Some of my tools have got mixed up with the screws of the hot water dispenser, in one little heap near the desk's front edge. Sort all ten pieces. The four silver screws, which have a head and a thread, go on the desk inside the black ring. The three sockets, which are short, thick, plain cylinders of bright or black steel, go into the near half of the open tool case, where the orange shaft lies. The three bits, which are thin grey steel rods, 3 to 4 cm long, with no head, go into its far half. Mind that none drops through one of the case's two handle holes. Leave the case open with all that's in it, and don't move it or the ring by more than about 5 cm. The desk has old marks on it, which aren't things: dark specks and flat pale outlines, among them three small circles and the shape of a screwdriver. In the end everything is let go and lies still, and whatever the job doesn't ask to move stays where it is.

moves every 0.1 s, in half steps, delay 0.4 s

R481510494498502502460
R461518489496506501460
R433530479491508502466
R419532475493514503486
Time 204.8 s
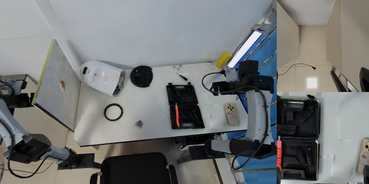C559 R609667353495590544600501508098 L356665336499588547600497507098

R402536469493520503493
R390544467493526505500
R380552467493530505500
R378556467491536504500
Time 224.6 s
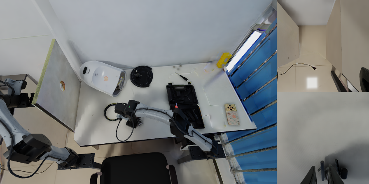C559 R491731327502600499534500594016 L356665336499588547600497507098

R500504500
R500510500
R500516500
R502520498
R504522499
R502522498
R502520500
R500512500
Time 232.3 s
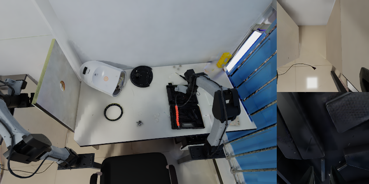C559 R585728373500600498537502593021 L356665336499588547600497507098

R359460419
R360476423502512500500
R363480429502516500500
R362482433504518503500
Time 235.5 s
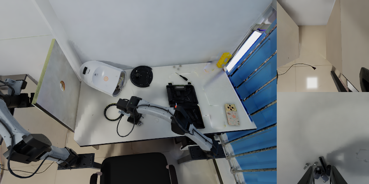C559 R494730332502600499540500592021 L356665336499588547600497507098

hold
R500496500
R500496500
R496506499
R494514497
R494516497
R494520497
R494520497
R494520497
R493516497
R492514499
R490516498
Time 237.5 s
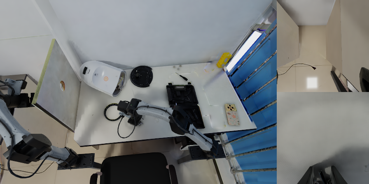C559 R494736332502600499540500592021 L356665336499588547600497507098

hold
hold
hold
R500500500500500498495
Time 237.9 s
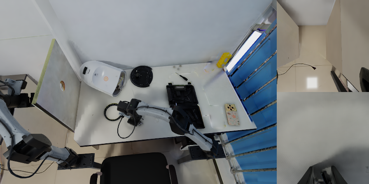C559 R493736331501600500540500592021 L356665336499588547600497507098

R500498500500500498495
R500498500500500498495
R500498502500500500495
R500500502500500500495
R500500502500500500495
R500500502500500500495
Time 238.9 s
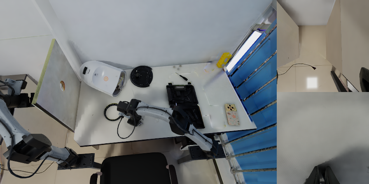C559 R493736331501600500540500592007 L356665336499588547600497507098

hold
R502502500500500498508
R502478500500500500500
R502452500502500502500
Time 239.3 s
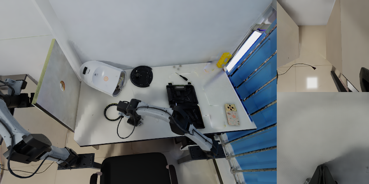C559 R492736331501600500540500592004 L356665336499588547600497507098

R504416501503504505500
R506388501503510507500
R543376518501516504500
R583376534502522502500
R635410550499526496500
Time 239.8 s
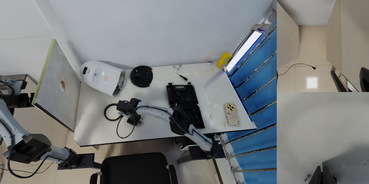C559 R492732331501600500540500592004 L356665336499588547600497507098

R662434571499530496500
R666456580500530498500
R652470581504526503500
R642478578507522507500
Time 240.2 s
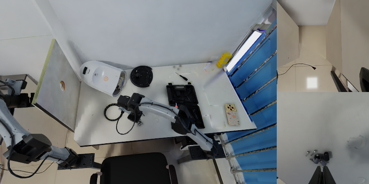C559 R497720334500600500545500589004 L356665336499588547600497507098

R640478577508520510500
R642474580510520510500
R641474581512520510500
R644476578511520508500
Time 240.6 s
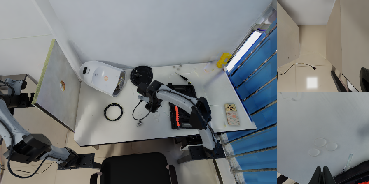C559 R529716347506600495564500577004 L356665336499588547600497507098

R647480574509518506500
R647480572509518504500
R648482570509516504500
R637492562509514504500
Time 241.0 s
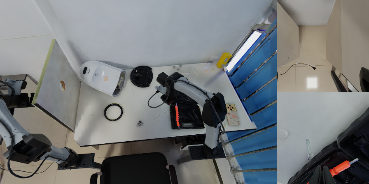C559 R550715359504600495575501566004 L356665336499588547600497507098

R627504560510514502500
R586534549508512501500
R554566539506512501500
R522582522504510499500
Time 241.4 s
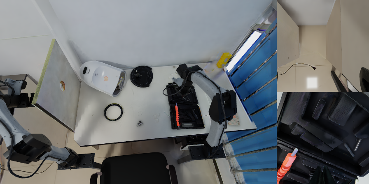C559 R579715372501600495586501552004 L356665336499588547600497507098

R506584509504512499500
R502562509506510499500
R502544513508508500500
R501524514508504500500
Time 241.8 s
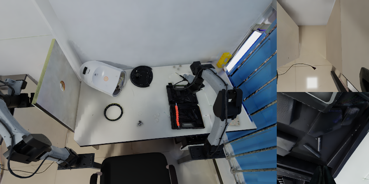C559 R591722377500600496590501544004 L356665336499588547600497507098

R500514508506502499500
R502510502
R502508498
R503508496
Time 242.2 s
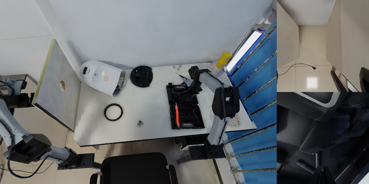C559 R591730378500600496591501541004 L356665336499588547600497507098

R503508494
R503506494
hold
R502496502
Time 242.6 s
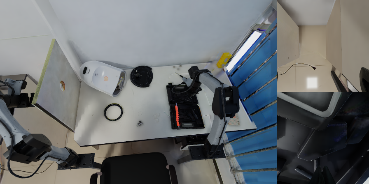C559 R591731378500600498592501540004 L356665336499588547600497507098

R502496502
R502494500
R500494500
R500496500
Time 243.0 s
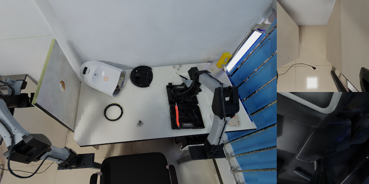C559 R591732378500600497592501540004 L356665336499588547600497507098

R500496500
R500496500
R500496500
R500496500
R500496500502500500514
R500496500502500500513
R500472500502500500507
R500448502
R495412503502494500500
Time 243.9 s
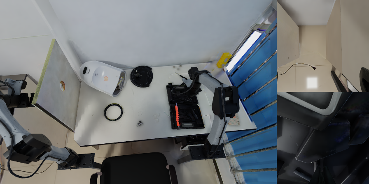C559 R591732378500600497592501540009 L356665336499588547600497507098

R489384502502488500500
R450394476502480500500
R409418444498472500500
R369460416492466500500
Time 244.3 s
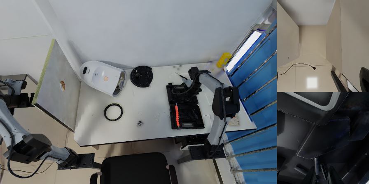C559 R591728378500600498592501540016 L356665336499588547600497507098

R356488412490468500500
R358506412492472499500
R361510417494476499500
R360506421496476501500
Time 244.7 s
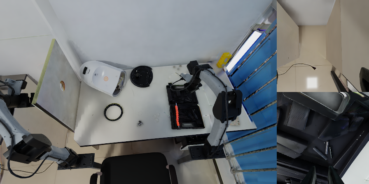C559 R579713375501600503586498552016 L356665336499588547600497507098

R359504427498476502500
R358506431498474502500
R354508434498474502500
R354518434496472499500
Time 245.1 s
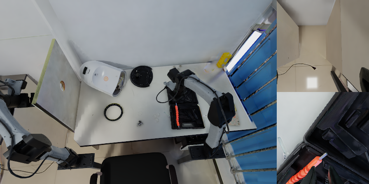C559 R557715362502600500575499566016 L356665336499588547600497507098

R357524428494474497500
R364524432493474495500
R370524433493474495500
R391534441493474493500
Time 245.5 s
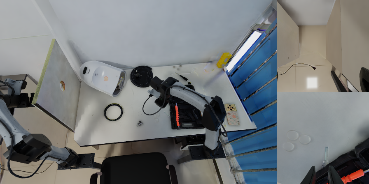C559 R530713349499600502560499580016 L356665336499588547600497507098

R411546445493474493500
R449566460494476491500
R472580474494474491500
R490578488493474493500
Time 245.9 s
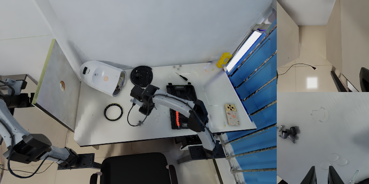C559 R506715339497600503545499589016 L356665336499588547600497507098

R493576497495474495500
R492560499496480497500
R492546499496486497500
R492534499496490497500
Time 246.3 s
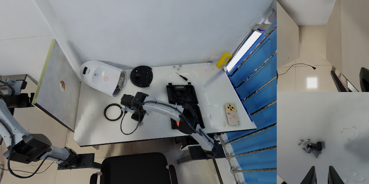C559 R499721333500600501536499593016 L356665336499588547600497507098

R494532499496494497500
R496532499497494495500
R496532497497496495500
R498528498497496495500
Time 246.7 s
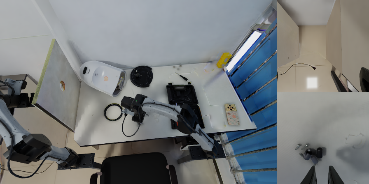C559 R499726333501600501529499596016 L356665336499588547600497507098

R498514500
hold
R496494499
R496494499
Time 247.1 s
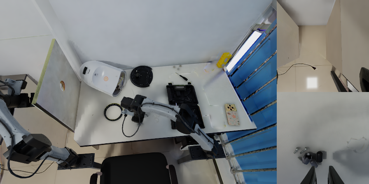C559 R499729333503600500527499596016 L356665336499588547600497507098

R496494499
R498496500
hold
hold
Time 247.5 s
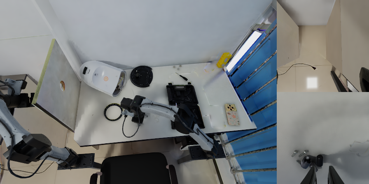C559 R499730333503600500526499596016 L356665336499588547600497507098

hold
R500506500
R500514500
R500520500
R502524498
R505528497
R505528497
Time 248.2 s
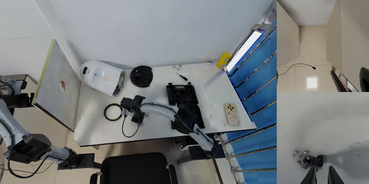C559 R498730333502600500526499596016 L356665336499588547600497507098

R507532497
R507526497
R507522497
R507518497
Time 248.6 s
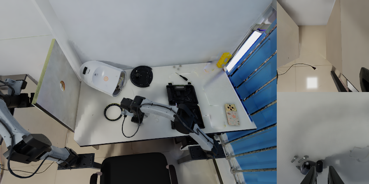C559 R498732334501600500526499596016 L356665336499588547600497507098

R507518495
R507514495
R505510497
R502506498
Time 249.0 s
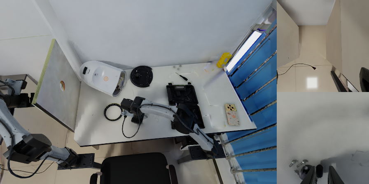C559 R498733334501600501526499596016 L356665336499588547600497507098

R502504498
hold
hold
hold
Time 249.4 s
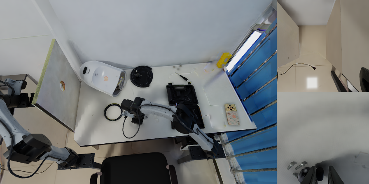C559 R499735333502600500526499596016 L356665336499588547600497507098

hold
R500498500500500502495
R500498500500500500495
R500496500500500500495
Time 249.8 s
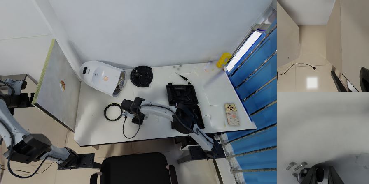C559 R499736333502600500526500596016 L356665336499588547600497507098

R498494502500500502495
R498494502500500502495
R498494502500500502495
R498494502500500502495
R498494502500500500495
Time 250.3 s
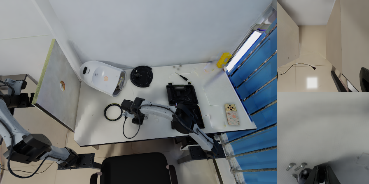C559 R499736333502600500526500596009 L356665336499588547600497507098

R498494502502500502508
R496494501
hold
hold
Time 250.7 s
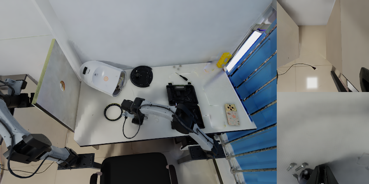C559 R499736333502600499526500596008 L356665336499588547600497507098

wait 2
R502476500
R502452500
R500418502500498500500
R500388502500496500500
R539384507500494498500
R588402506498490491500
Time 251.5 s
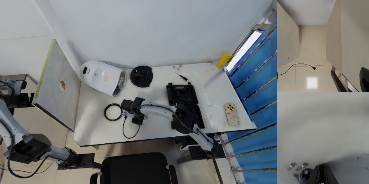C559 R499735333502600499526500596008 L356665336499588547600497507098

R644444513494488487500
R665456529497488493500
R668468540500486500500
R650476546505484507500
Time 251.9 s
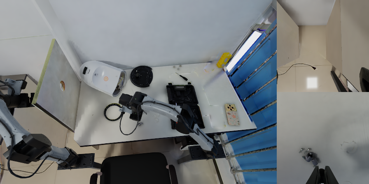C559 R497720334497600502525499597008 L356665336499588547600497507098

R638486546506480509500
R638492544506478509500
R640492545505476507500
R642492545505474507500
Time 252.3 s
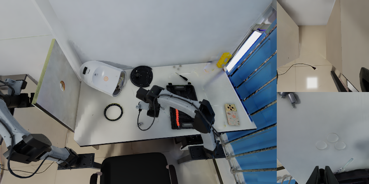C559 R529714338505600496524502597008 L356665336499588547600497507098

R629506538505474505500
R616524530506474503500
R578552519504472503500
R546570517504474503500
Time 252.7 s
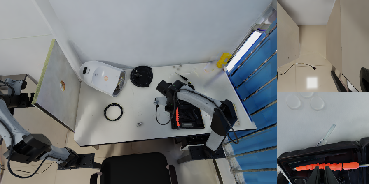C559 R550713344503600497520503598008 L356665336499588547600497507098

R516574513506476503500
R501568514507480503500
R495556515506486503500
R495548513504492501500
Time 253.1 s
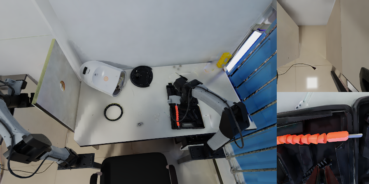C559 R570720348502600496513504599008 L356665336499588547600497507098

R498532510
R501520504
R502514500
R504512499
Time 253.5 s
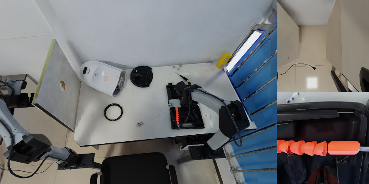C559 R570729349501600498505502600008 L356665336499588547600497507098

R505512495
R505510495
R505508495
R502504498
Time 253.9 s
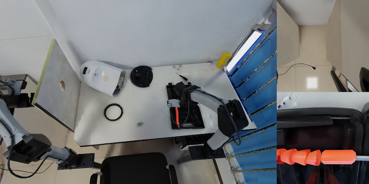C559 R569730350500600500505500600008 L356665336499588547600497507098

hold
hold
hold
hold
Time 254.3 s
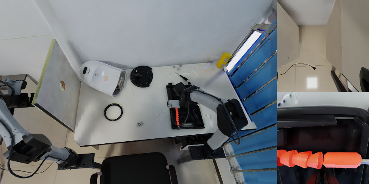C559 R570731350501600499504501600008 L356665336499588547600497507098

R500498500500500502514
R500498500500500502509
R500476500
R500456500
R496422499500498502500
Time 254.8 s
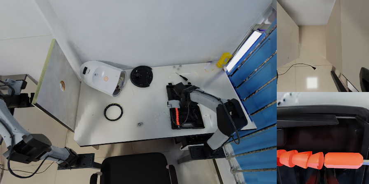C559 R570731349501600499504501600011 L356665336499588547600497507098

R490392500
R452392485504494503500
R417406464502492502500
R379444443498490500500
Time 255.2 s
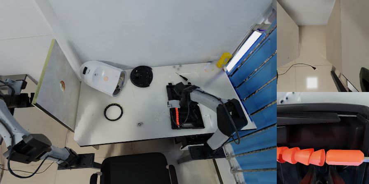C559 R570730349502600498504502600018 L356665336499588547600497507098

R364472436496496499500
R358496441494500497500
R359508447494504497500
R357504451498504500500
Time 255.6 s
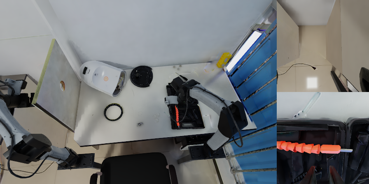C559 R561716350500600501498499600018 L356665336499588547600497507098

R354500452500504500500
R360498453500504500500
R370500455498502500500
R396514460498502498500
